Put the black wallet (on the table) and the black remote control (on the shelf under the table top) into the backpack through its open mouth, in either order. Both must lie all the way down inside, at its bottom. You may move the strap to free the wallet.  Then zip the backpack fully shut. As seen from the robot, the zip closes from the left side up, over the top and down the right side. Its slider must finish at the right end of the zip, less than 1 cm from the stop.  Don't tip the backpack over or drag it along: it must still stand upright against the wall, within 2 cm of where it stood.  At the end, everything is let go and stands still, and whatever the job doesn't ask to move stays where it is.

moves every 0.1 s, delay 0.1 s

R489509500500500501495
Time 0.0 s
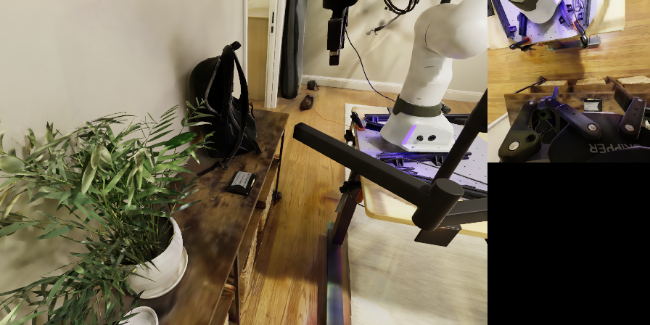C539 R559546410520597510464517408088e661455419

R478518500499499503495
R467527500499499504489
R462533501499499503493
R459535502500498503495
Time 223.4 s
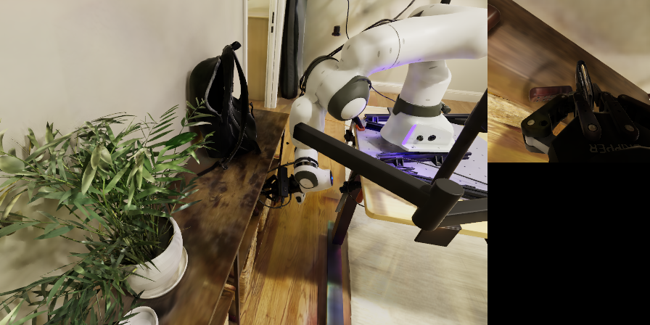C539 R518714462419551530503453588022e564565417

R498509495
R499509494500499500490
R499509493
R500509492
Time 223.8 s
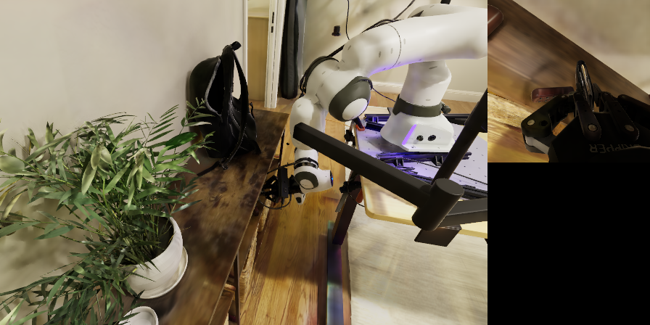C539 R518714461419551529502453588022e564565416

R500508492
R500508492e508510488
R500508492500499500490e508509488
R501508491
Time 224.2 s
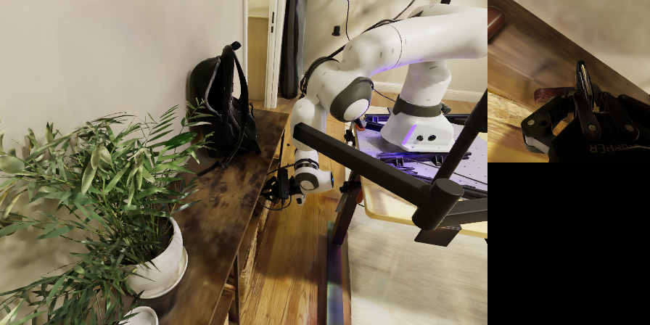C539 R518714460419551529502453588022e564565415

R501508491
R501508492500498500490
R501507492
R501507492
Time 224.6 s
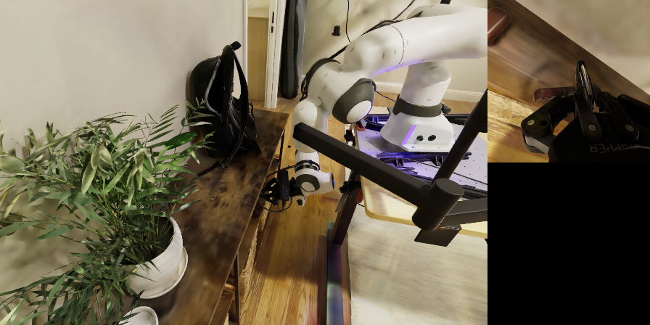C539 R518715458418551528501453588022e565566413

R502507492
R502507491
R502507491500498500490
R502507490
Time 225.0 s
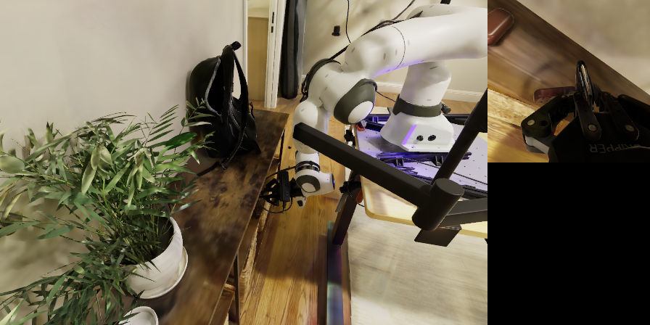C539 R519715456418551527500453588022e565566412

R502506491
R502506490
R503506490
R503505490
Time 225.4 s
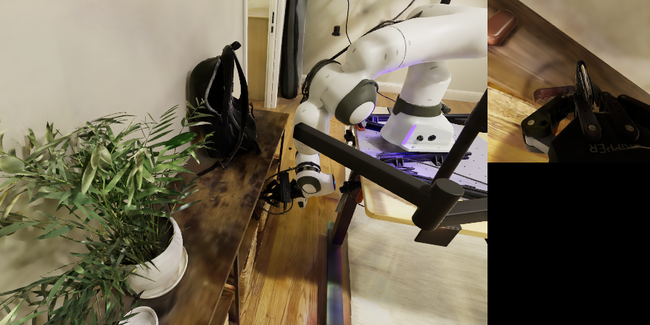C539 R519715454418551526499453588022e566566411

R502505491500498500490
R502504491
R501504493
R501504494
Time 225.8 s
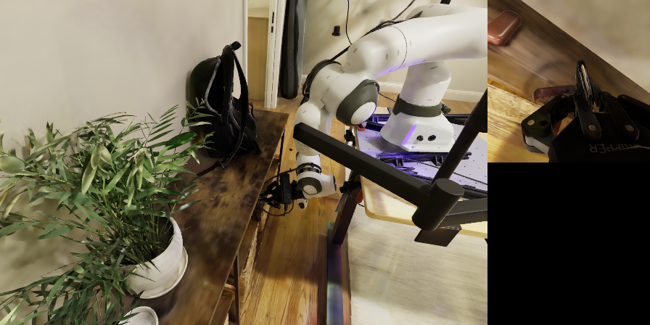C539 R519716452418551526499454589022e566566410

R501503496
R501503496
R501503497
R500503497
R500503498
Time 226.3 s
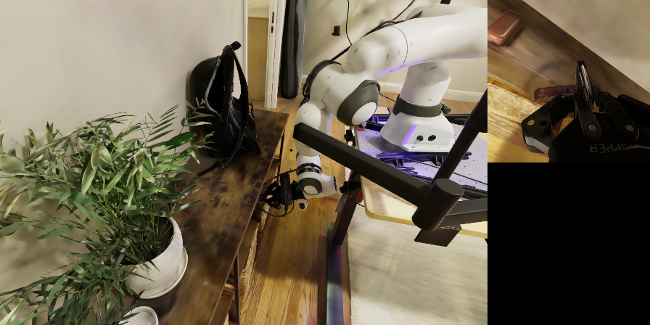C539 R520716451418552525498454589022e566566409

R500503499
R499503501
R499502501
R498502502
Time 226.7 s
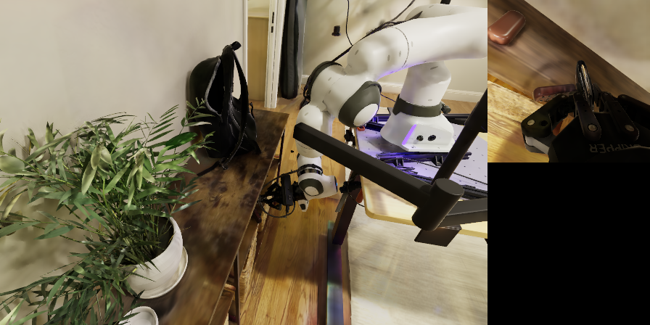C539 R520716451418551525498453588022e567566409

R497501501
R497501501
R498501501
hold
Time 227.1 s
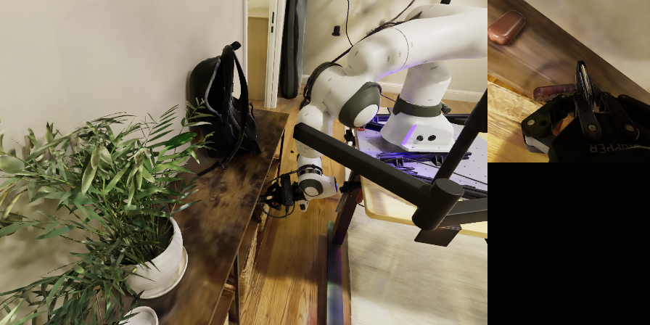C539 R520716451418551525498453588022e567567409

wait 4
R501500499
R501500497
R501500496
R501500494
R502500492
R502500491501499499490
R503500489
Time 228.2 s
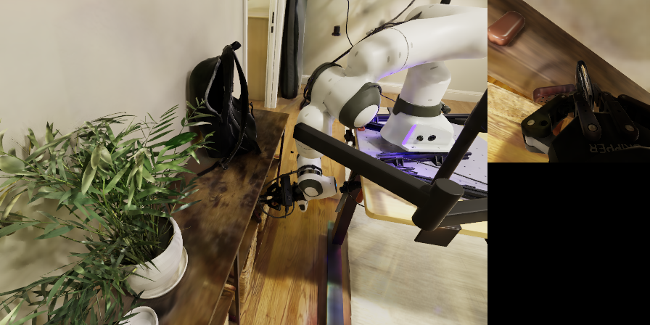C539 R519716450417551525498453588022e567567409

R503500489
R503500489
R504500489
R503500494
